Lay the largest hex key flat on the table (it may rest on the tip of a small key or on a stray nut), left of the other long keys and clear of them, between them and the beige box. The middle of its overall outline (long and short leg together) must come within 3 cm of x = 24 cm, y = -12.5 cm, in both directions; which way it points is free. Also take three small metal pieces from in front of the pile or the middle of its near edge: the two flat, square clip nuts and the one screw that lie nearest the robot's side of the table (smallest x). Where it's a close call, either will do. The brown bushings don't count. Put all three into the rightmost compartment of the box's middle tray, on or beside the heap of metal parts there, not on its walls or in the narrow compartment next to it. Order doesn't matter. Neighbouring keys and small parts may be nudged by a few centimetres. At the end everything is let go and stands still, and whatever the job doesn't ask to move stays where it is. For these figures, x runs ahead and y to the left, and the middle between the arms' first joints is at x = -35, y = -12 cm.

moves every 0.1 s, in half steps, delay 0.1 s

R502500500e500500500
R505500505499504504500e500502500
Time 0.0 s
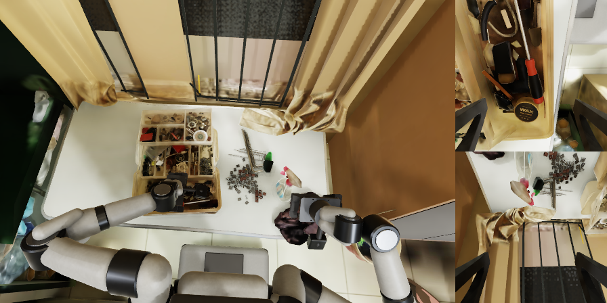C567 R560700302497583556400496500089e601697216 L456754313500600502494502400089e399667262

R510500508499506506500e500504502 L503502497
R516500514501506506500e502504502
R523496519502508509500e502506502
R526496524501512513500e501508504
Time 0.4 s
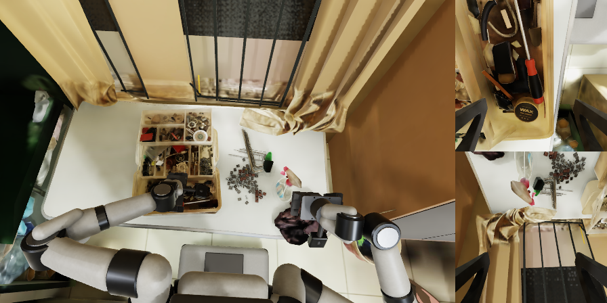C567 R561701303496583555400494501089e601697217 L456754313500600502494502400089e399667262

R529496527501514515500e503510507
R533494529501514515500e502510509
R538494535503514517500e502510511
R539496539502516519500e501512513
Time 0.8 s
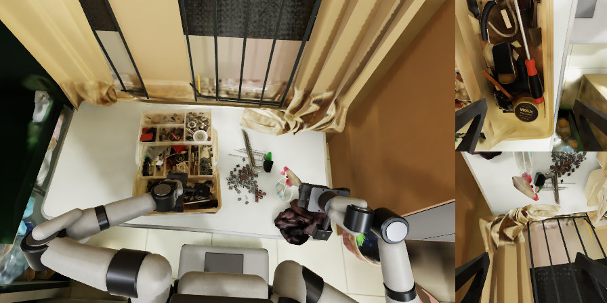C567 R566701309493583555401486508089e602698219 L456754313500600502494502400089e399667262

R541498539502518521500e501514515
R540498541502516521500e503514517
R540502543501516523500e502514519
R539506547501516525500e501514523
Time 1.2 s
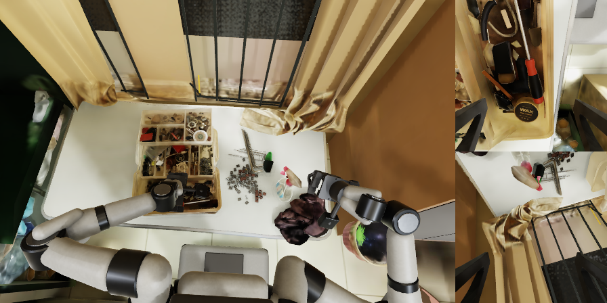C567 R574702316487582556405474517089e602701222 L456754313500600502494502400089e399667262

R537508549501516525500e501516525
R532512550499516524500e500516529
R526514552499514524500e500514531
R521518556499512524500e499514535
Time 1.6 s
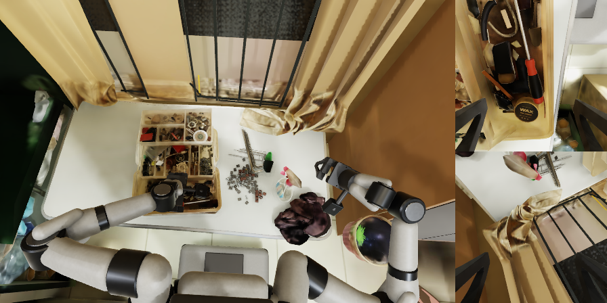C567 R580705326480581556412460526089e603703228 L456754313500600502494502400089e399667262

R515522556497512524500e498514536
R504526556495510523500e496512538
R494526558495508522500e495510542
R485530560496506520500e495508544
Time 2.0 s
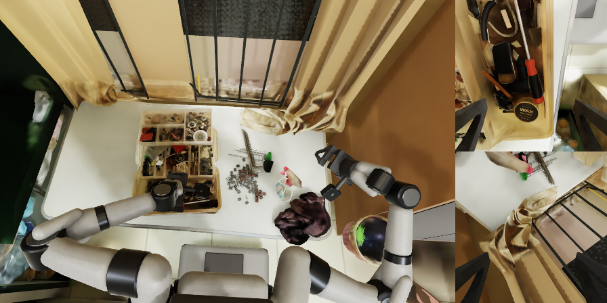C567 R581712336470579553421448533089e602705235 L456754313500600502494502400089e399667262

R473532560494502519500e492506547
R463536558492500517500e490504549
R452534555493498515500e490502549
R440534553493496513500e487498550
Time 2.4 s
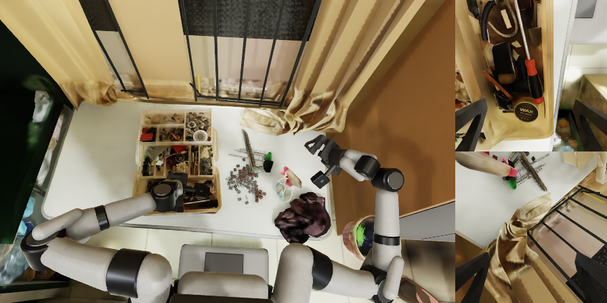C567 R574721347461579548427442536089e601706245 L456754313500600502494502400089e399667262

R431536547492494510500e485494552
R426536542491492506500e483492552
R421534536491492502500e483488552
R414536531492490498500e481484551
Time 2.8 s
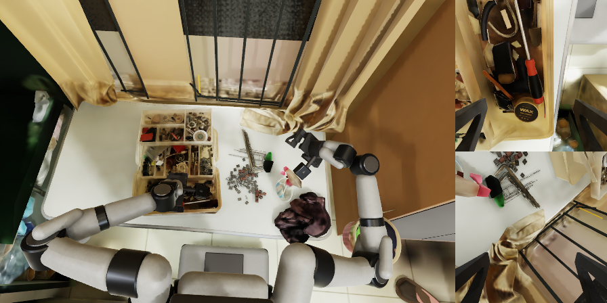C567 R559730354455581538427442536089e598704255 L456754313500600502494502400089e399667262

R411536522493486496500e479480549
R413538514493484492500e477478548
R416536509496484491500e478476544
R420536501496484489500e477474542
